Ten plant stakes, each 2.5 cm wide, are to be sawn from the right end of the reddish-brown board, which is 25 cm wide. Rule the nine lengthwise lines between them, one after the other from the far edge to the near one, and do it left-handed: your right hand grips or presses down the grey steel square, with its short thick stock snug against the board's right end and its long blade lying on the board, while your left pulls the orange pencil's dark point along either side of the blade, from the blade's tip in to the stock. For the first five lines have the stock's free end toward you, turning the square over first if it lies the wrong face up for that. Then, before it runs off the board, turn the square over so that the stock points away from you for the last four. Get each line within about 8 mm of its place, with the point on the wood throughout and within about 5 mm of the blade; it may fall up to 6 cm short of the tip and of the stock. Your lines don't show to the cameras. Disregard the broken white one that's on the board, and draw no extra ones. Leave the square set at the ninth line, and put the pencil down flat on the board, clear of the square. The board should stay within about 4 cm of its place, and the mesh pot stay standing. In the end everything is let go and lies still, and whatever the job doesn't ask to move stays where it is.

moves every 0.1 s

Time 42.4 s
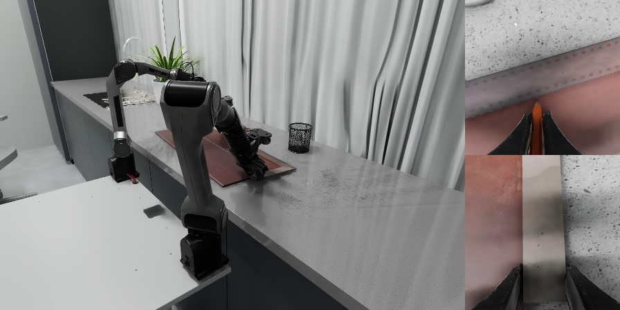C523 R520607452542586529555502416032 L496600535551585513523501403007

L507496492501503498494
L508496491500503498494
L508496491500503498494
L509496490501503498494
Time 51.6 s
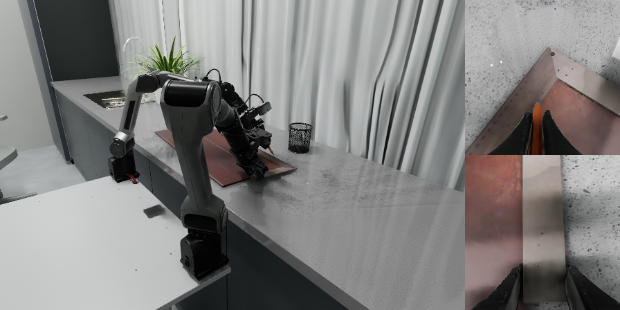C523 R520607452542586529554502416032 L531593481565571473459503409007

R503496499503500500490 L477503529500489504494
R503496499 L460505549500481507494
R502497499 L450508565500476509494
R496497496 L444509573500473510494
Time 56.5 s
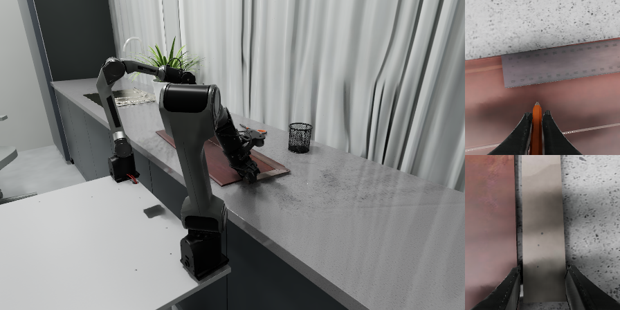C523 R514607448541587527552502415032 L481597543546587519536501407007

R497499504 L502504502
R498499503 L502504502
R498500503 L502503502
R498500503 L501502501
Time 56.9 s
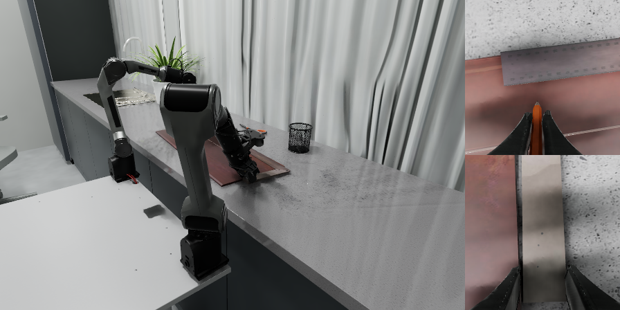C523 R514607448541587527552502414032 L481598543545587518536501407007

R498499503
R498499503
R498500502
R499499502
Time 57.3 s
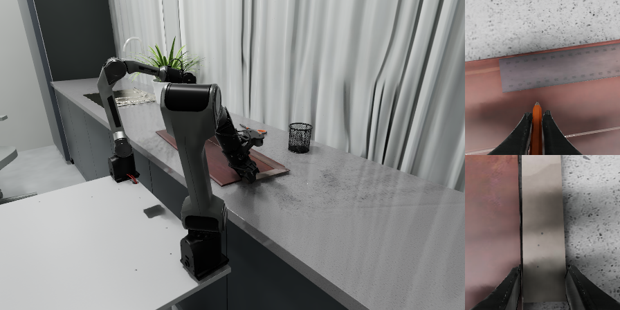C523 R514607449541587527553501415032 L481598543546587518536501407007

hold
hold
hold
hold
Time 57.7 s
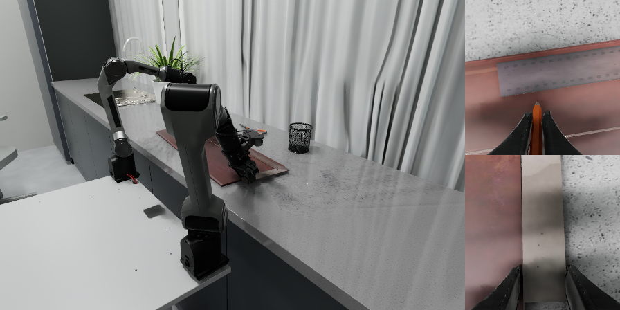C523 R514607449541587527554501416032 L481598543546587518536501407007

hold
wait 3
L502502500
L504504500501501500494
L504506500
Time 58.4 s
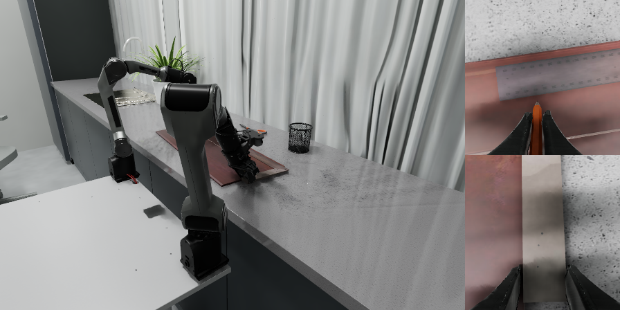C523 R513607449541587528554501416032 L482599544546587519536501407007

L502507500
L500505500
L500503499
hold
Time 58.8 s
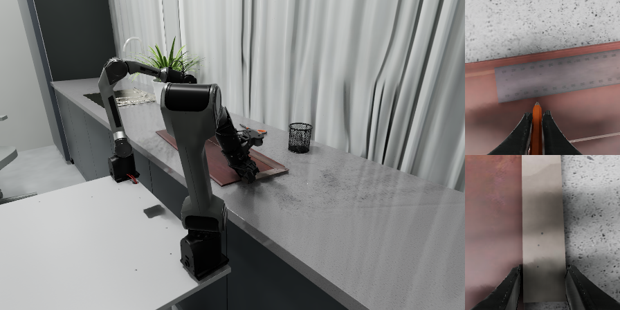C523 R513607449541587528554501416032 L482600544546587519536501407007

hold
L500502500
L500503500
L500503499
L500503499
L500503499
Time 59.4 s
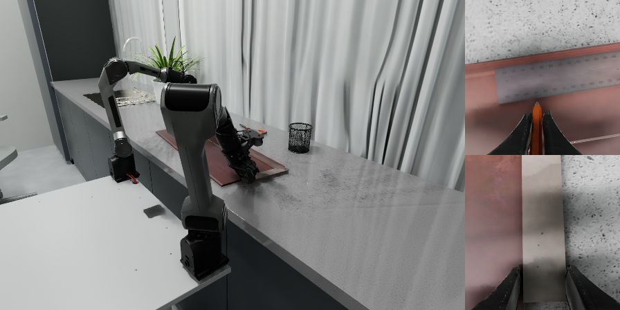C523 R513607449541587528554501416032 L482600544546587519536501407007

L500503499
L499503499
L499502499
L499502499
L499502499
L499502499
L499502499
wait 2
L501498500500499499494
L503494501
L504492501500499498494
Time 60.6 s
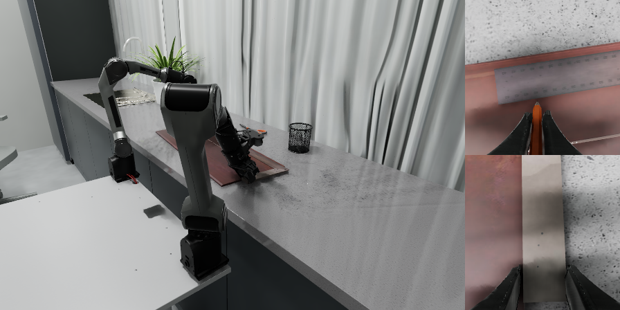C523 R513607449541587528554501416032 L482600544546586519536502407007

L506492498500501498494
L508493494500502498494
L509493491500503497494
L510493490500503497494
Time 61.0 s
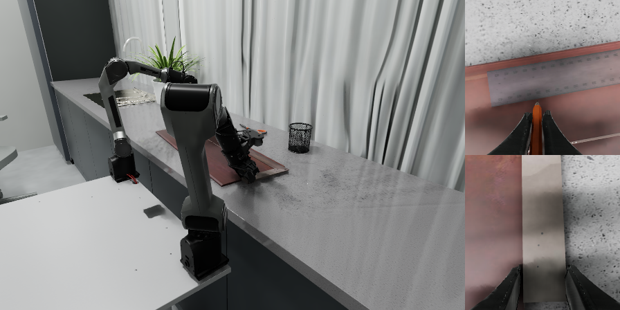C523 R513607449541587528554501416032 L484600542547586518534502406007

L508494493500502497494
L508493493500502497494
L509493492500503497494
L509493490500503497494
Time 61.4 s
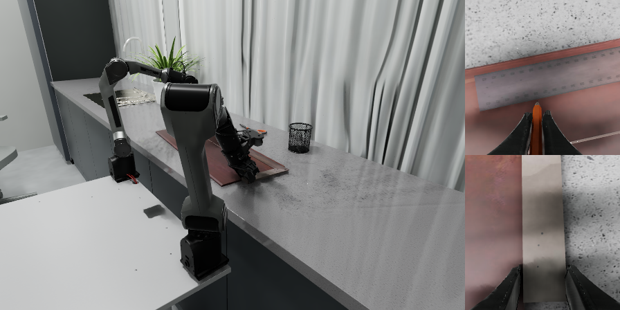C523 R513607449541587528554501416032 L485600540548586517531502405007

L510493490500504497494
L508493493500502497494
L508493493500503497494
L509493491500503497494
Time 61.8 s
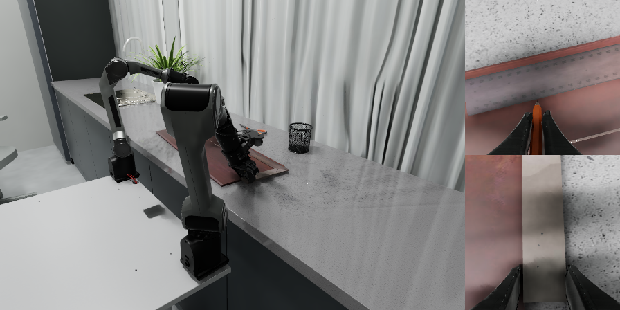C523 R513607449541587528554501416032 L487600537549586516528502404007

L510493489500504497494
L511493488500504496494
L509493492500503497494
L509493492500503497494
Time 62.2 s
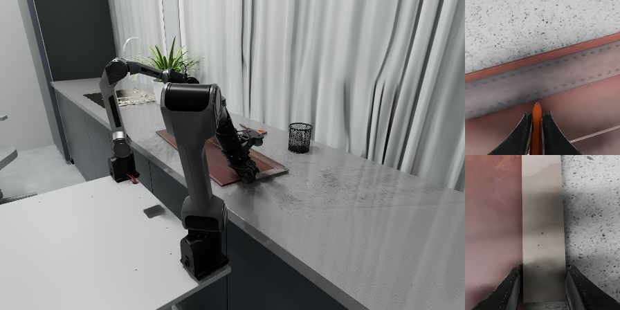C523 R513607449541587528554501416032 L489600534551585514525502403007

L509493491500503497494
L510492489500504497494
L511492489500504497494
L509492492500503497494
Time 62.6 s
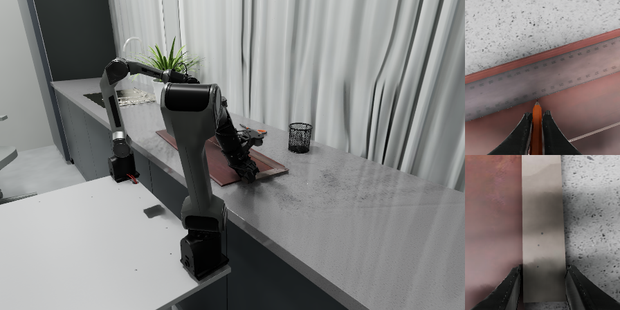C523 R513607449541587528554501416032 L490600531552585513521502402007

L509493492499503497494
L510492491499503496494
L511492489500504496494
L511492487500504496494
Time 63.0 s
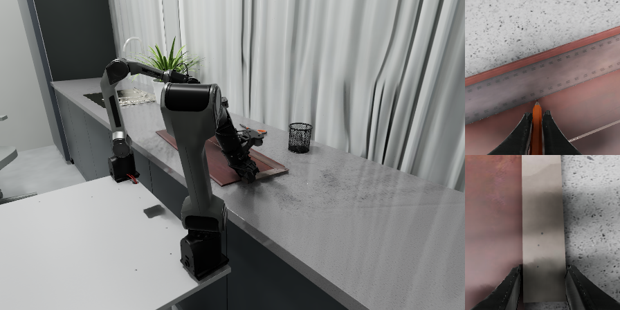C523 R513607449541587528554502416032 L492600528553584511518502402007

L509492491500503497494
L509492492500503497494
L510492491500503497494
L511492489500504496494
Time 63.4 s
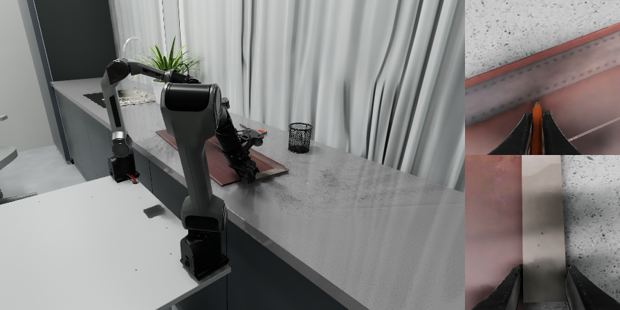C523 R513607449541587528554502416032 L494600526554584510515502401007

L511492488499504496494
L509492491499503497494
L509491491499503497494
L510491490500504496494
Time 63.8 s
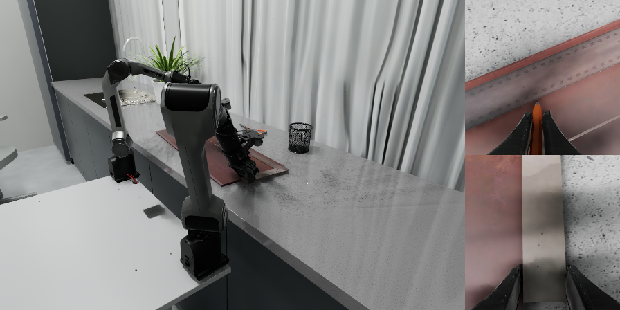C523 R513607449541587528554502416032 L495600523555583508511502401007

L511491488500504496494
L511491487499504496494
L509491491499503497494
L510491491499503496494
